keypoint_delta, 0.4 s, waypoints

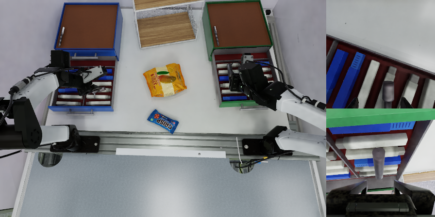R 305 771 432, -7 70 71, -100 -8 -3, 46. L -292 810 425, 49 81 32, 35 15 -92, 46. Camera 898, 0 94 35, 100 0 0

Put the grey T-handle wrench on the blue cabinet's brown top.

R494532510508514480517524480 L499540511506496473510515466
